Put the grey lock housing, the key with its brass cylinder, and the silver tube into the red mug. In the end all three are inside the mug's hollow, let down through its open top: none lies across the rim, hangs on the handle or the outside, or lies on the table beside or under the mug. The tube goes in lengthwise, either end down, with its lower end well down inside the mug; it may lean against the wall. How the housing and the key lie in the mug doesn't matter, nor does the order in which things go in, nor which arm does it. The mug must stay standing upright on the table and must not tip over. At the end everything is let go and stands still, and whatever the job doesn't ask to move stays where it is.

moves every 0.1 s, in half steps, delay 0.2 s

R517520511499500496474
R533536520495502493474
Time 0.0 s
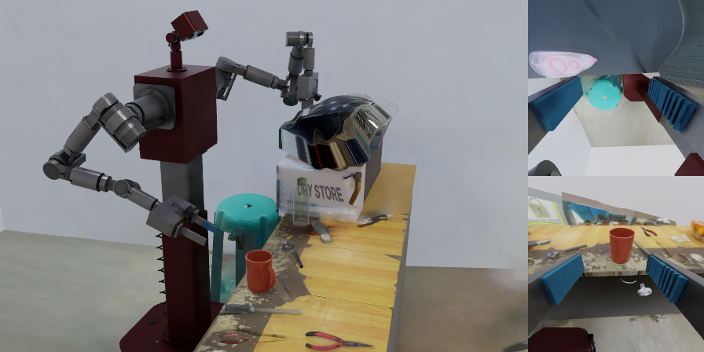C520 R458684624588536469467499406074e335651676 L539642800499600497466497406074e526614840

R553550534495504493491
R569558545498504494500
R579554554503504501500e589538564
R585546559505504509500
R588534562507504519500
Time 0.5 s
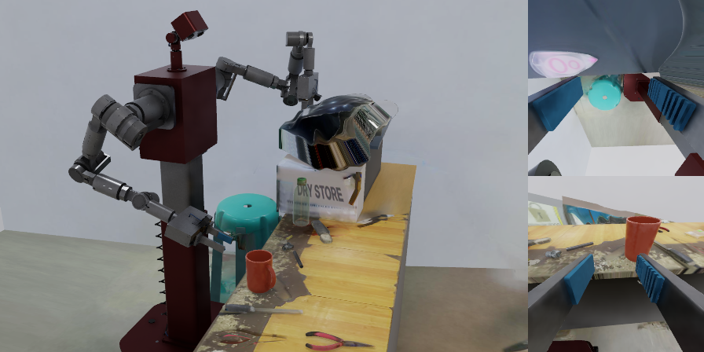C520 R474699635588533467464501407049e351659689 L539642800499600497466497406074e526614840

R590524566509506526500
R584510563512504534500
R584500561517504541500
R578492557519506542500e678556427
R570488547516506543500e700528419
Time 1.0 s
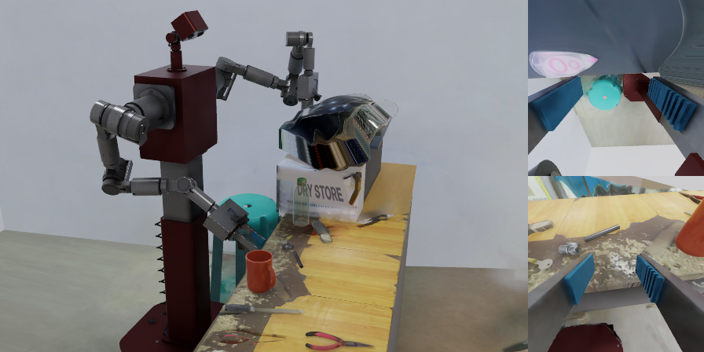C520 R498706654573561470460503409049e381670687 L539642800499600497466497406074e526614840

R559488534514506544500
R552488526516506543500
R536492517514506533500e632458446
R520496503508504523500
R511498496502502510500
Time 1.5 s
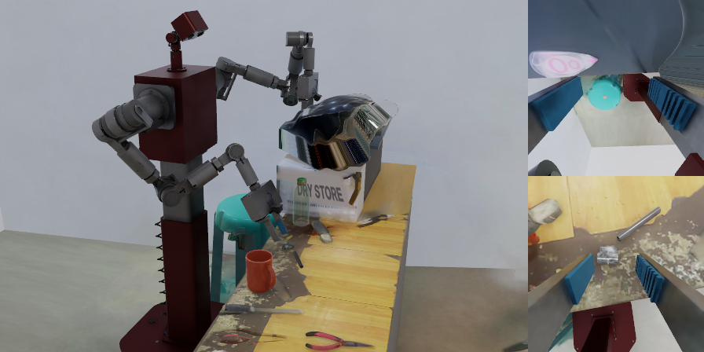C520 R512704666543588480454502411049e423671672 L539642800499600497466497406074e526614840

R504498492
R500500494
R498500494
R498500494
R501500496e503500490
Re503500490
hold
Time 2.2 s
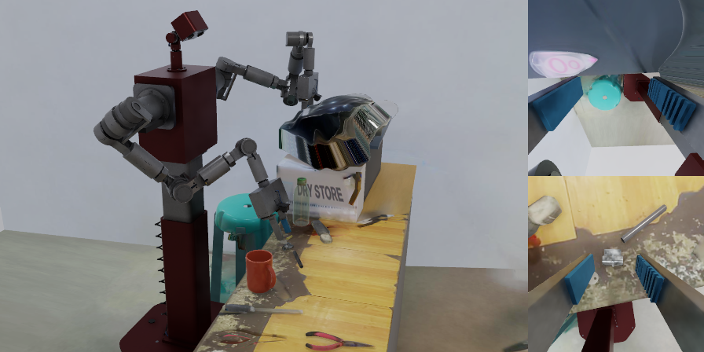C520 R513704666537591480453500412049e431667669 L539642800499600497466497406074e526614840

hold
hold
R506514498
R512528498501502502500
R514532497
R514530497e508500463
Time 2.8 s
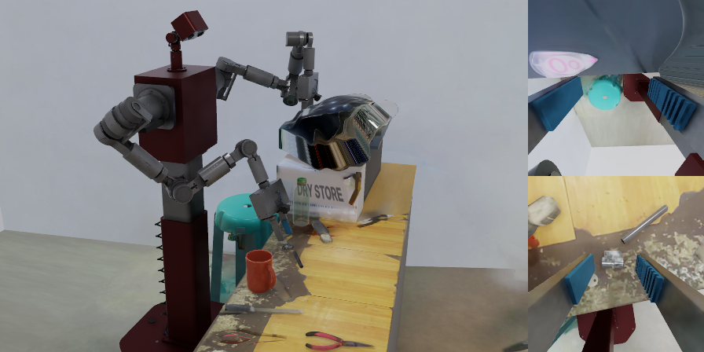C520 R514707665537591480452500412049e431668667 L539642800499600497466497406074e526614840

R509522497e509500454
R506516494
R505510496500500500472
R503506497500502500472
R499502498500502500489e506498475
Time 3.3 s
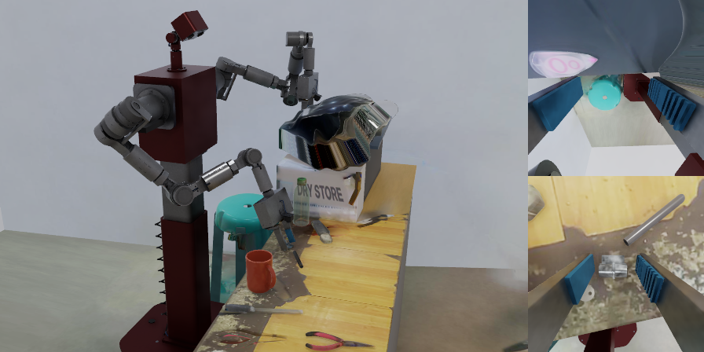C520 R517713664537591480452500412033e433667661 L539642800499600497466497406074e526614840

R500500500500500500489e506498475
R499502498500498500489
hold
hold
hold
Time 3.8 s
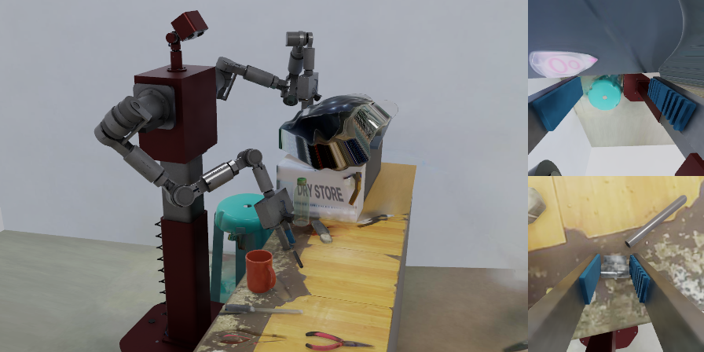C520 R517713664537591480452501412033e434667659 L539642800499600497466497406074e526614840

hold
R494476494
R487452488501502502490
R477436459504504505490
R468428435505506507490e525482440
R466432417505508509490e524478425
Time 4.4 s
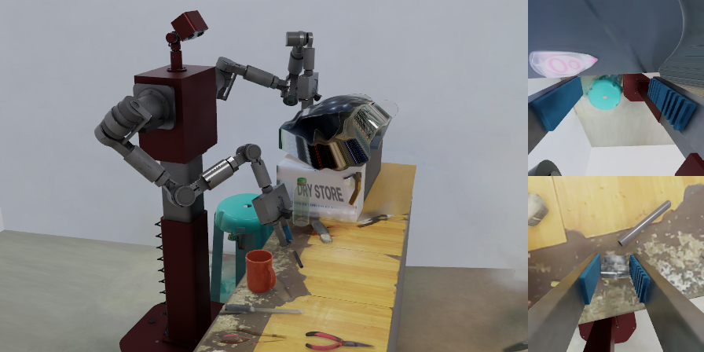C520 R514705661534592481451501413033e435665655 L539642800499600497466497406074e526614840

R465438404505506509490
R464446400507508508490
R463452397508508510490
R462460395506508511490
R463464392506510511490
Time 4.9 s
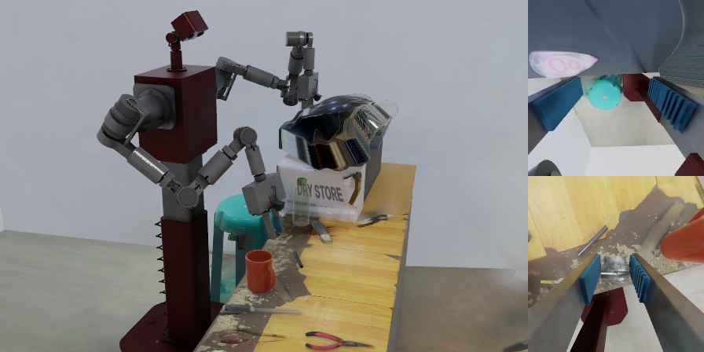C520 R504689635525596485445501417033e440660639 L539642800499600497466497406074e526614840

R465474396508510510490
R466484400508512510490
R475498426506510511490
R484508449505508507490
R491506476
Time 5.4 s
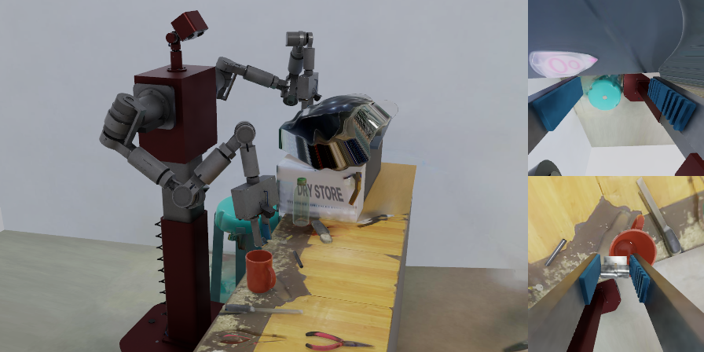C520 R495683609513598489437500423033e440653625 L539642800499600497466497406074e526614840

R498502494
hold
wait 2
R498518501501500502490
R496540501501498504490
R496550501503498503490
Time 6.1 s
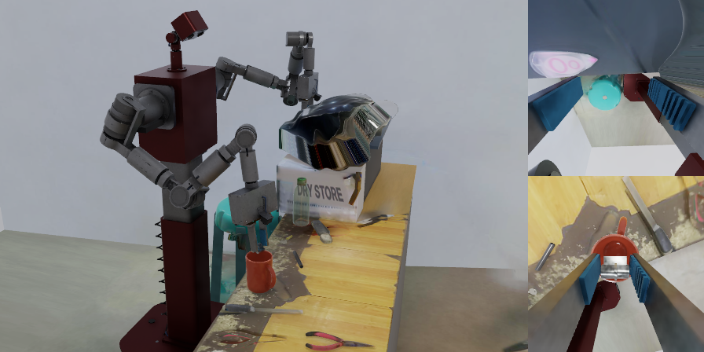C520 R494685606512599490435500424033e439653622 L539642800499600497466497406074e526614840

R500552500503500503490
R499554498501500504490
R499552498503500503490
R500550500503500503490
R502548499501500504490
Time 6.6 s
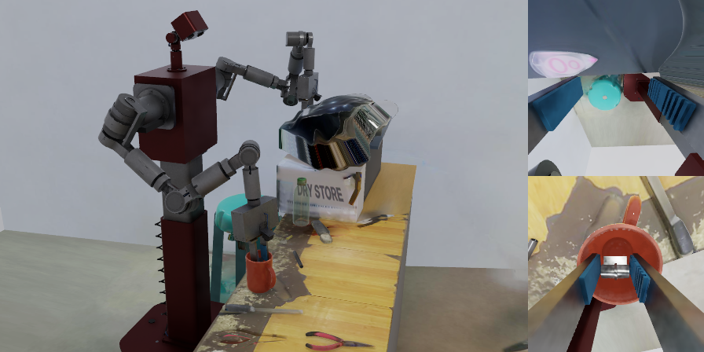C520 R494699606509599493437501423033e435657623 L539642800499600497466497406074e526614840

R499538498
R499528498503500501490
R500516500503500501514
R500508500501500502505
hold
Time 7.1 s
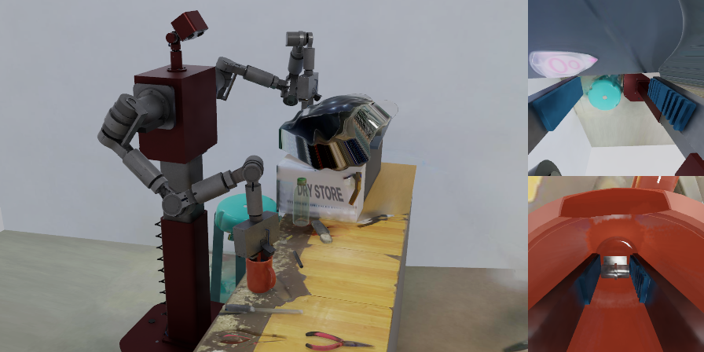C520 R494708606507600495436500423041e433659624 L539642800499600497466497406074e526614840

hold
hold
hold
R498472501497500497492
R499444503496500495492
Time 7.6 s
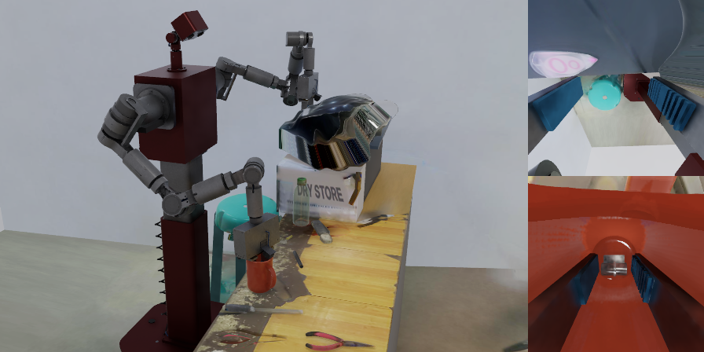C520 R494709605506600495436500423038e434659623 L539642800499600497466497406074e526614840

R501430502496502495500
R498424501496502495500
R499422503496500495500
R501424502496500495500
R504442518501508496500
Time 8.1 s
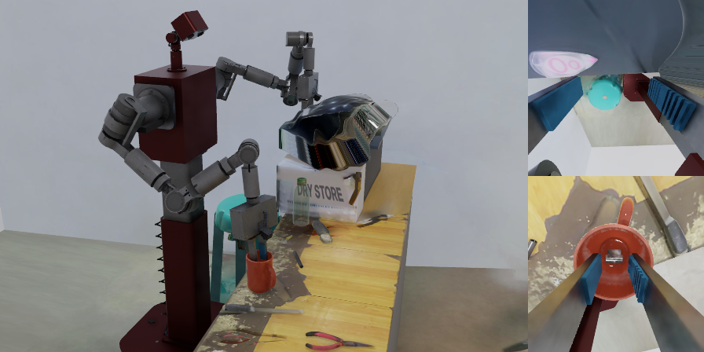C520 R493691606510599490436499423031e437656623 L539642800499600497466497406074e526614840

R508460535505516496500
R521486569513530495500
R531506597517544494500
R533520609519548495500
R534528613522550496500
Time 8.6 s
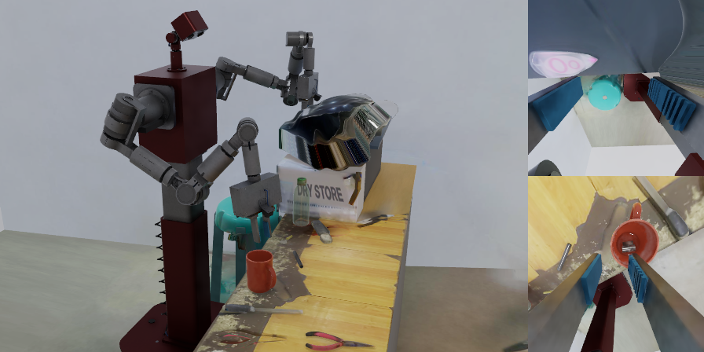C520 R498682620514599495420509441031e444653631 L539642800499600497466497406074e526614840

R535534615523550498500
R532536614521550499500
R532540612522550501500
R532542612524552502500e490512555
R532546612525554504500e488512545
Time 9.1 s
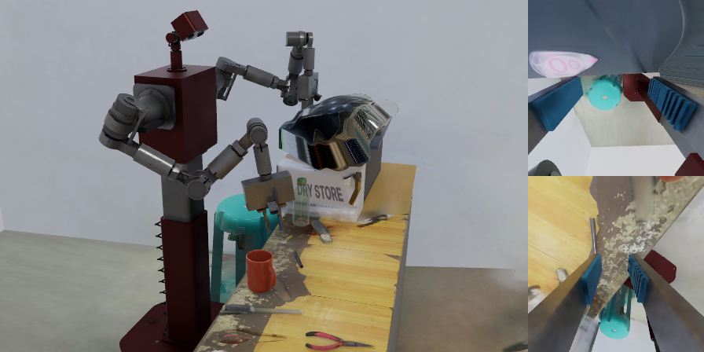C520 R507692651516598509402517490031e446657652 L539642800499600497466497406074e526614840

R532550607525554504500
R530554600525556506500
R527556592529558509500
R519546563524546508500
R508536535517532507500
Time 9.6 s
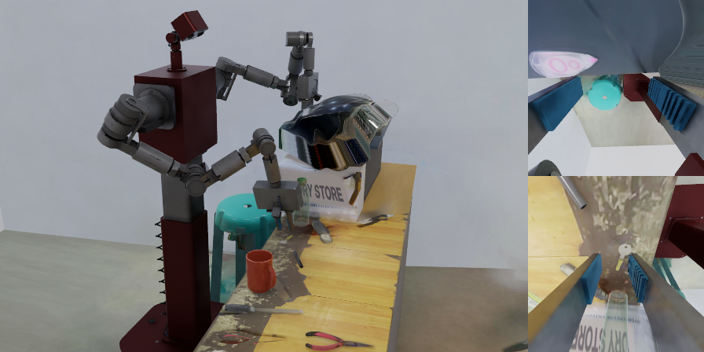C520 R516705679520595523412507548031e443660664 L539642800499600497466497406074e526614840

R504518516508516504500
R501504504
hold
hold
hold
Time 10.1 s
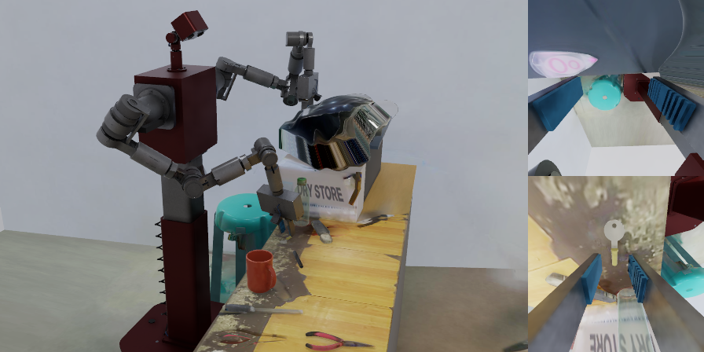C520 R516710683521594527420500560031e441661664 L539642800499600497466497406074e526614840

R500502500
R500506500
R502508499
R502508499e502502470
R501508502500498500500e502502463
R499510498
R500508500
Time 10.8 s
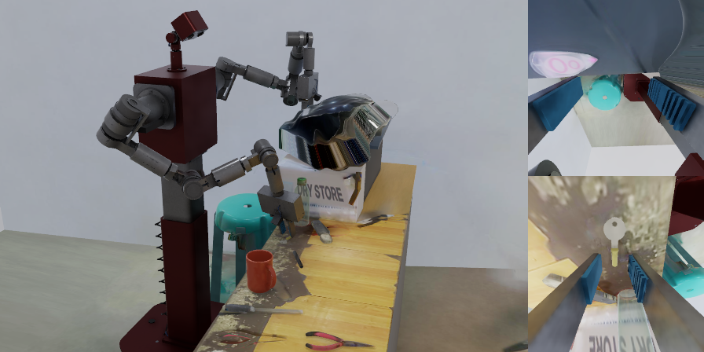C520 R517712683520594527419500559031e441661661 L539642800499600497466497406074e526614840

R500506500
R500506500e502498470
R500508500e504498463
R499510498501498502500
R500506500
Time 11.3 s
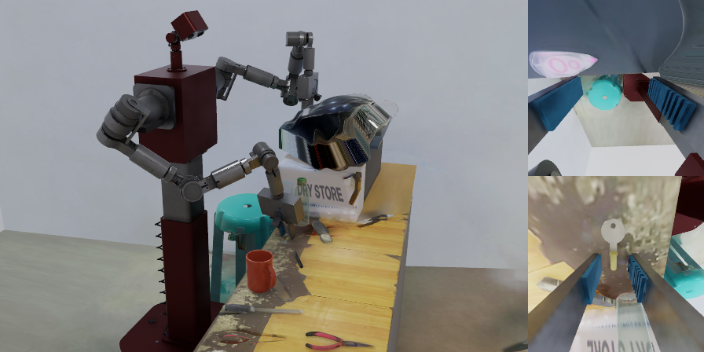C520 R516715683520594527419500559031e441662657 L539642800499600497466497406074e526614840

R500506500
R500508500e500498477
R500508500e501498472
R499508496
R500500500
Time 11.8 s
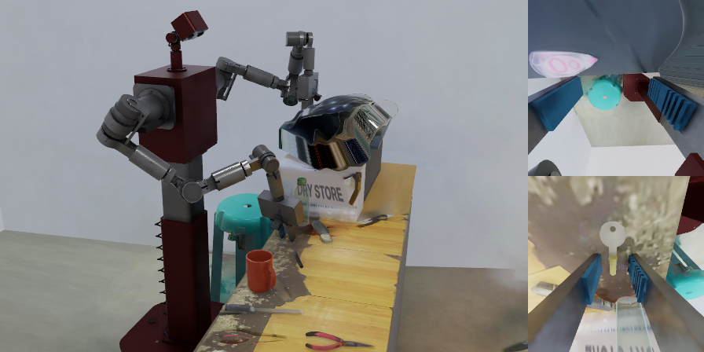C520 R517716684519594528419499558031e441661653 L539642800499600497466497406074e526614840

R500500500
hold
hold
R500500500500500500475
R500500500500500500475
R500500500500500500490
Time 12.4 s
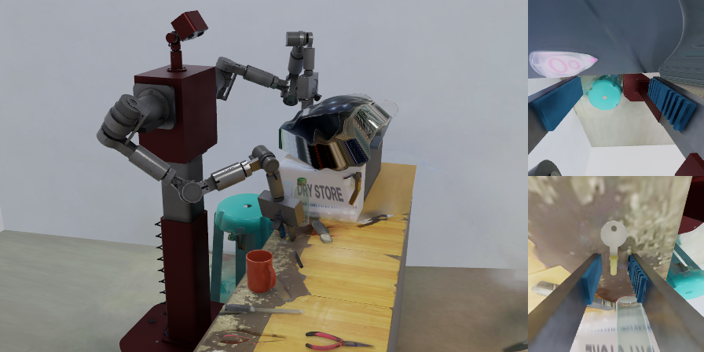C520 R517716684520594528419499558016e441661652 L539642800499600497466497406074e526614840

R500500500500500500490e501498491
R500500500500500500490e501498491
hold
hold
hold
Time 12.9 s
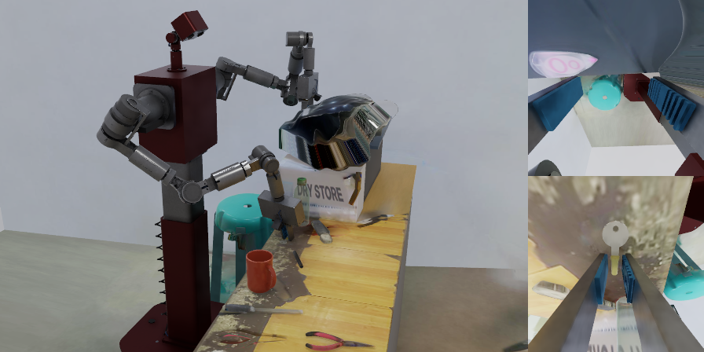C520 R517716684520594528419500558016e442660650 L539642800499600497466497406074e526614840

hold
R496478489498498501490
R492454477496494499490
R485442446489486500490
R477438419485480499490
R472442404483478500490
R468446394481478500490e504476435
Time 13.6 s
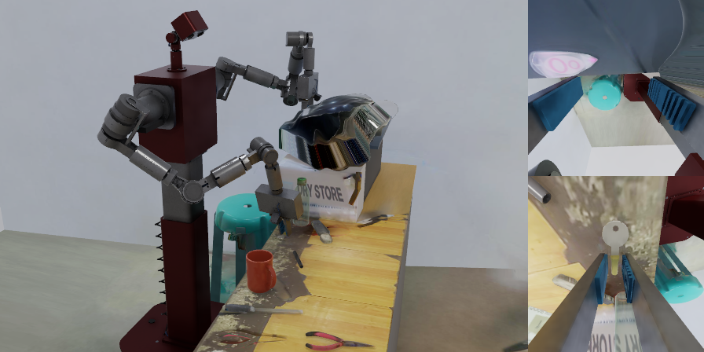C520 R513705673517596522414504550016e443658644 L539642800499600497466497406074e526614840

R467454391482476502490
R467456391482474502490
R467460391480474503490
R467462391480472503490
R466464387481472505490
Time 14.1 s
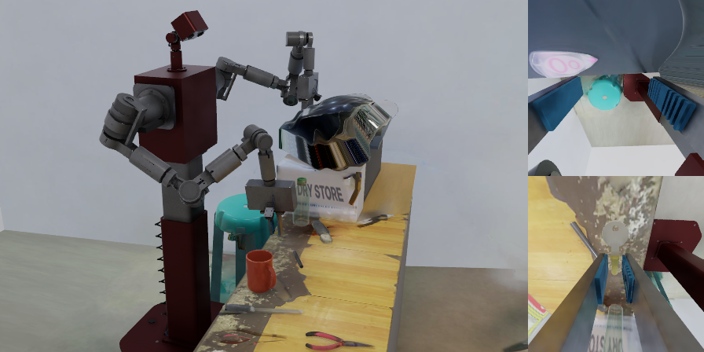C520 R504692644512599509404509526016e443651628 L539642800499600497466497406074e526614840

R466466387479470507490e492480460
R468474393479468507490e491484469
R467480397477468508490
R474490422480472509490
R483500447484476510490
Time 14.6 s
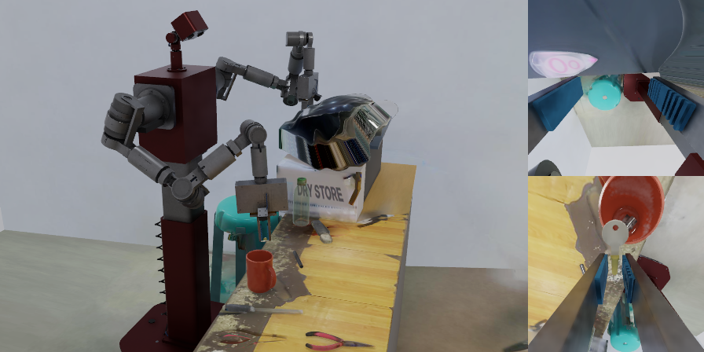C520 R495684615505600492400505493016e441646617 L539642800499600497466497406074e526614840

R492502473491488505490
R497500492e502504506
hold
hold
hold
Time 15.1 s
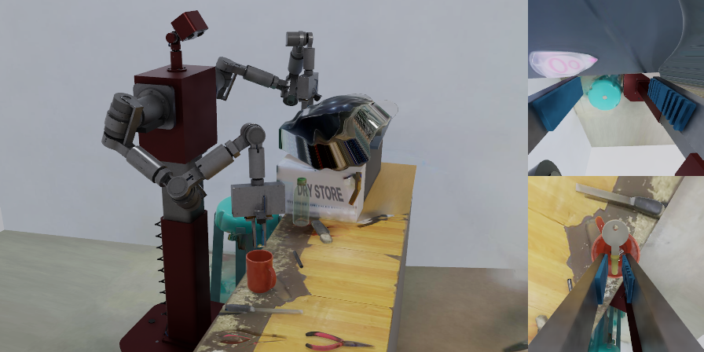C520 R493684607503599485402500483016e439644613 L539642800499600497466497406074e526614840

hold
R500520500503500501490
R498540501506500500490
R499548503506500500490
R499552504504500501490
R498550505504500501490
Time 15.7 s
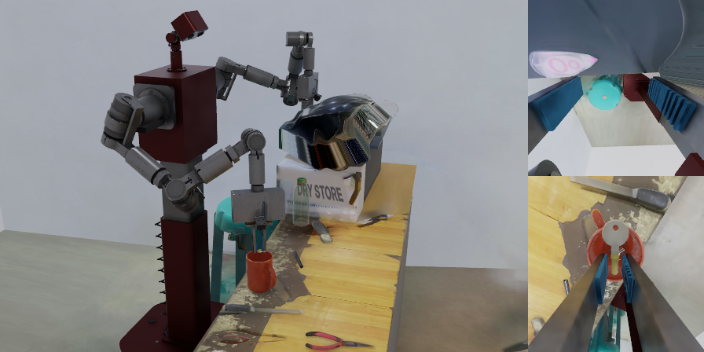C520 R493691608503599488402500482016e437647614 L539642800499600497466497406074e526614840

R497546503505500502490e491526516
R499536503e495520517
R499528504503500501490
R501516502502500499514
R500508500502500499508
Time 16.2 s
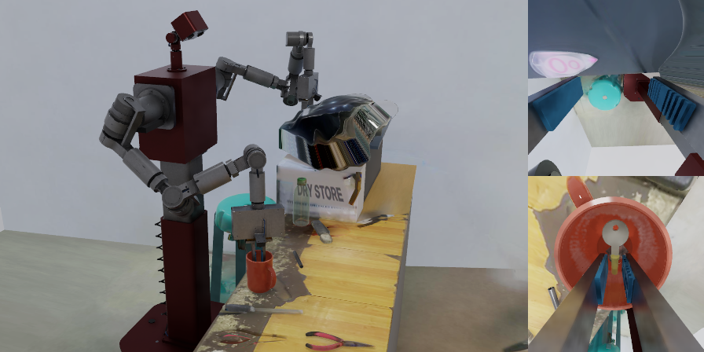C520 R493702608501600491401500483016e435652616 L539642800499600497466497406074e526614840

hold
hold
hold
hold
R499474498497498499500
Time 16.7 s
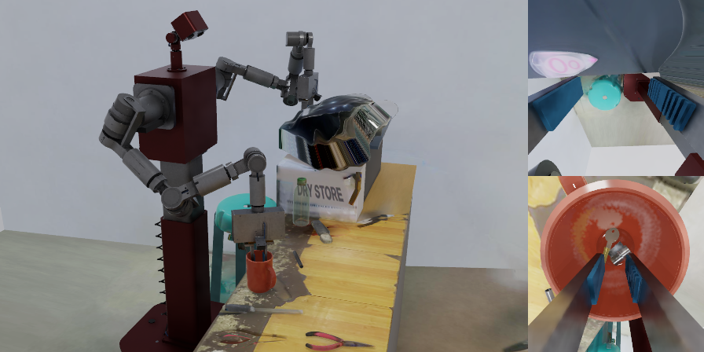C520 R493703609502600492402500483024e434652616 L539642800499600497466497406074e526614840

R501450496494498500500
R502434495493500498500
R502426495493500498500
R504436499493500498500
R508444504495500498500e529482515
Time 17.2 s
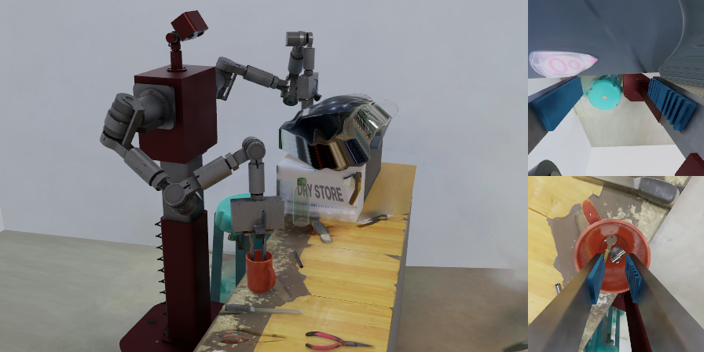C520 R493690607502599487402499482024e438649616 L539642800499600497466497406074e526614840

R520472531493498498504e529496534
R531496557492496496500
R540522577490492497500
R548538591489492498500
R548548598488492496500
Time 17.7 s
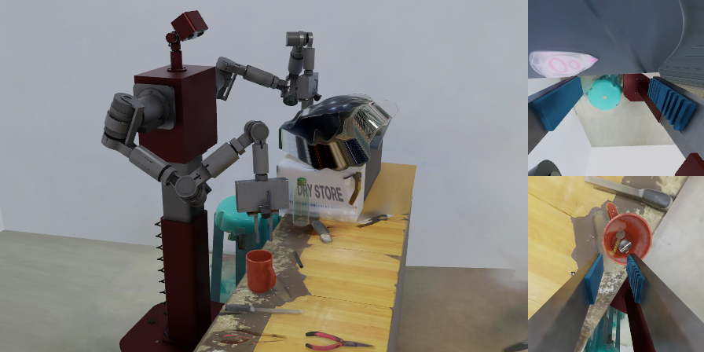C520 R499684617505598479402501479027e445647624 L539642800499600497466497406074e526614840

R547552596488492496500e516522586
R547554594488492496500e515516588
R547556596488490496500
R543556584486490497500
R540556577486492497500
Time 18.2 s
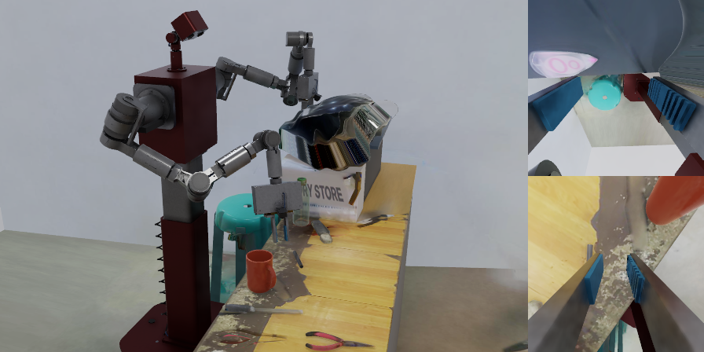C520 R512699643510595469404501471027e449650644 L539642800499600497466497406074e526614840

R530544555489494498500
R522532537489494498500
R512516517495496498500
R503504503
hold
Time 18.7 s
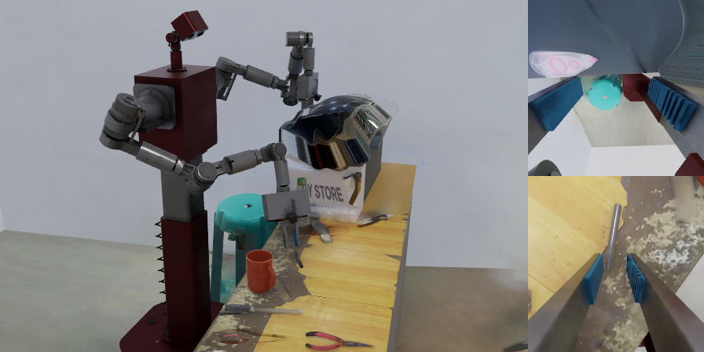C520 R519710657515591461406500466027e451649659 L539642800499600497466497406074e526614840

hold
hold
R509512495
R516526490499498503500
R512522491
R505516492
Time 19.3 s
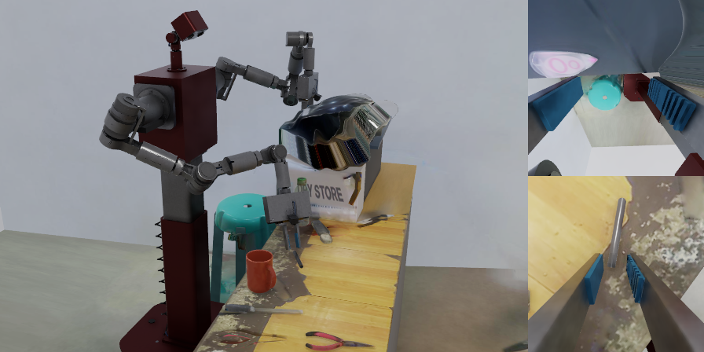C520 R521713654514590460406499466027e451649660 L539642800499600497466497406074e526614840

R505510496500498500472
R502506499500498500472e503496486
R500502500500500500489e503496486
R501500497500500500489
R500502500500500500489
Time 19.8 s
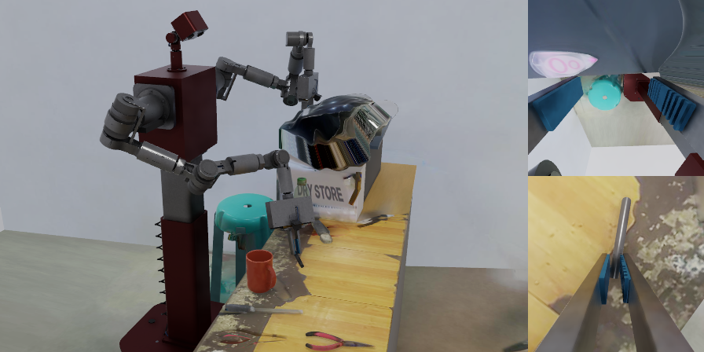C520 R522715654515590460407499464011e452648659 L539642800499600497466497406074e526614840

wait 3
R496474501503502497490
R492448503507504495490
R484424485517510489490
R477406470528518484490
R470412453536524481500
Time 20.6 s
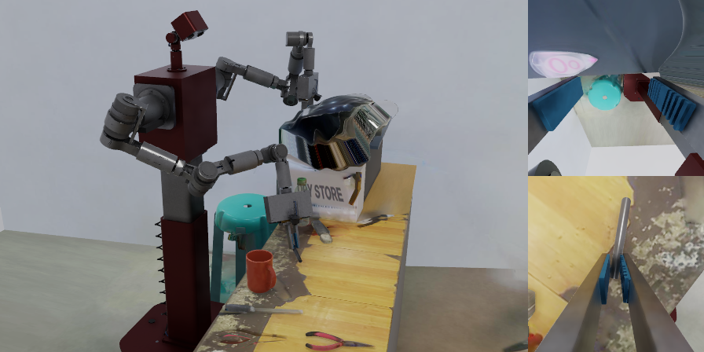C520 R520705654517593467406506468000e451649652 L539642800499600497466497406074e526614840

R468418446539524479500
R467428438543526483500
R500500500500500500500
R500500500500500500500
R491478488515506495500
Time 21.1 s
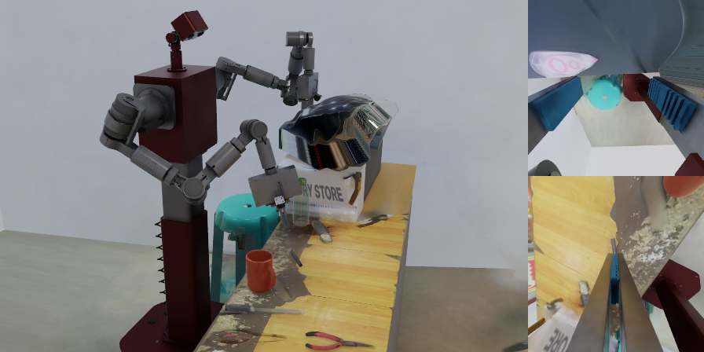C520 R515688643525596486404524488000e446652634 L539642800499600497466497406074e526614840

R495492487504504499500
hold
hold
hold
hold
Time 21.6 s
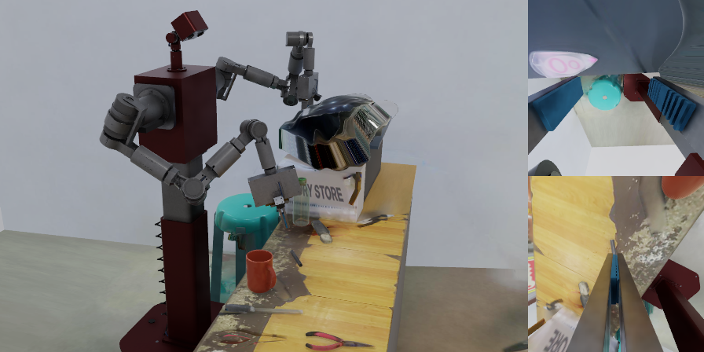C520 R514686642527596491404526491000e446652636 L539642800499600497466497406074e526614840

R505518513492498503524
R509534524486496507524
R514554540477492513508
R518570551468490518500
R518570551468490518500
R516566545470490517500
R513550531479490512500
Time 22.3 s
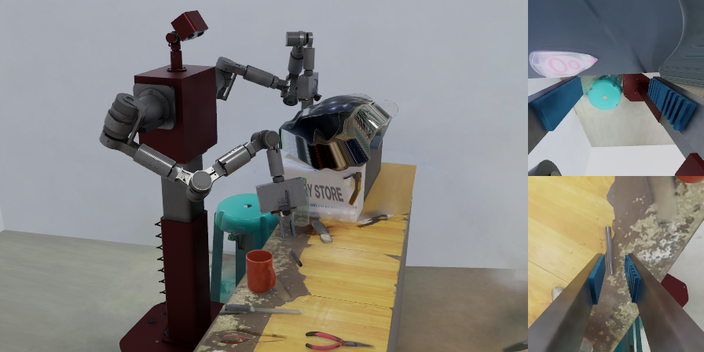C520 R517702653516594471403510480023e450650648 L539642800499600497466497406074e526614840

R509536514484492510500
R506518504491498505500
hold
hold
hold
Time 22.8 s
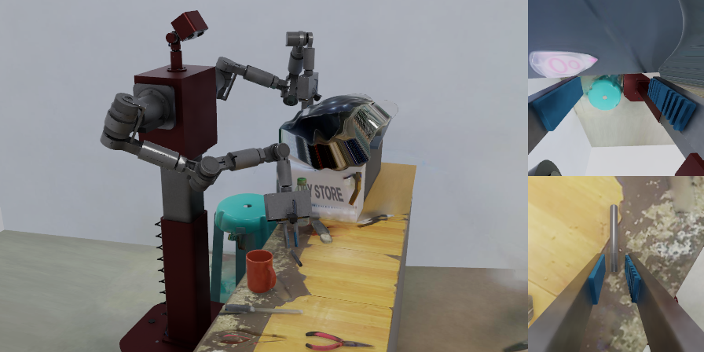C520 R519710657510591459403500475023e453645661 L539642800499600497466497406074e526614840

hold
R499504498
R499508498
R501508497
R502506499
R502506499
R501508497e502496489
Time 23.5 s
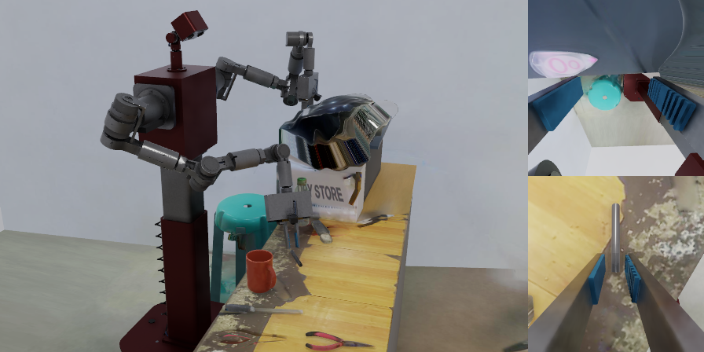C520 R520711656511590459403500475023e453645661 L539642800499600497466497406074e526614840

R499508498e503496486
R501508496
R501506497
R501506497
R501508497
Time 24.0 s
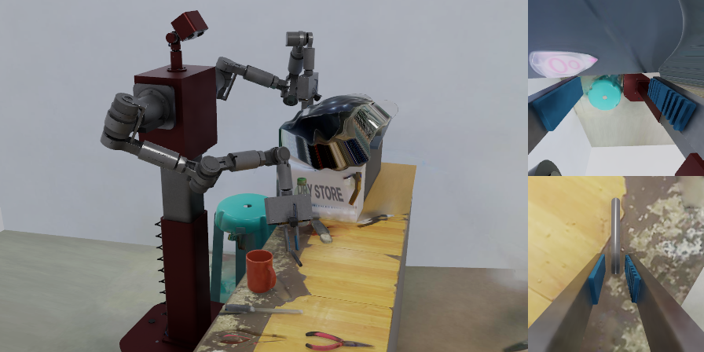C520 R520713656511591459403500475023e454645660 L539642800499600497466497406074e526614840

R499506498
R501504497
R501506497
R499506498e502496489
R500508500e502496489
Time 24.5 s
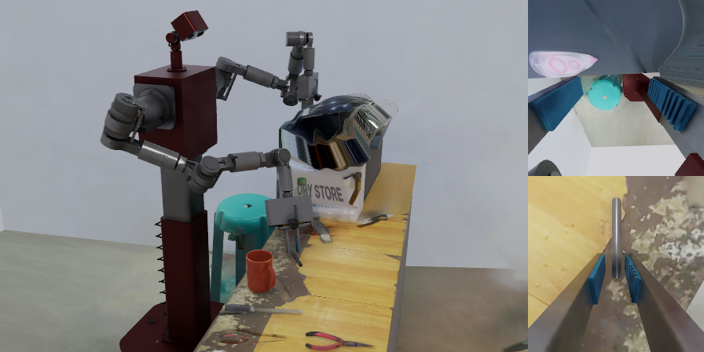C520 R520714655511590459403501475023e454645660 L539642800499600497466497406074e526614840

R502508499
R500500500
R500500500
hold
hold
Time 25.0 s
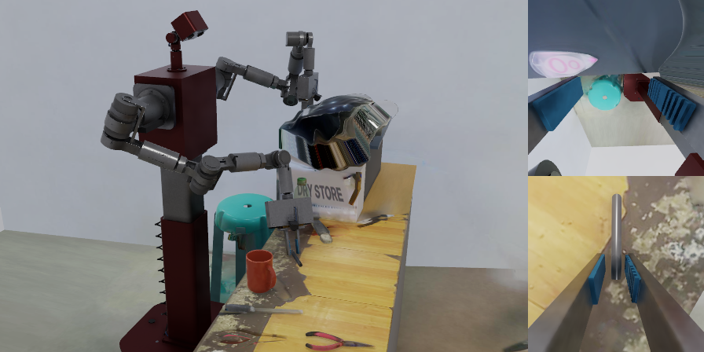C520 R520716655511590459403500475023e454644660 L539642800499600497466497406074e526614840

R500500500500500500476
R500500500500500500476
R500500500500500500490
R501500502500500500490
R500500500500500500490
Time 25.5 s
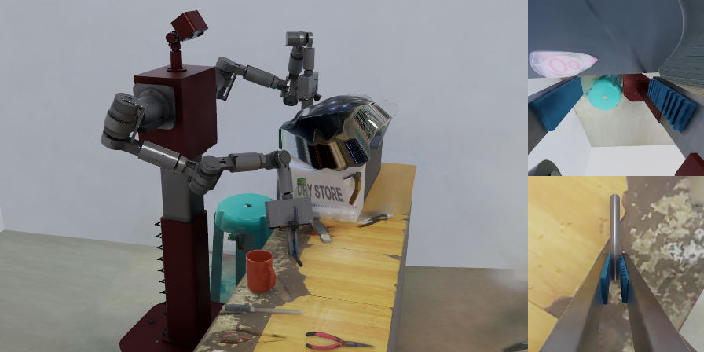C520 R520716655511590458403500474010e454644659 L539642800499600497466497406074e526614840

hold
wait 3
R498472501503502497490
R494446502505504496490
R483422483516508490490
R476402464526514482490
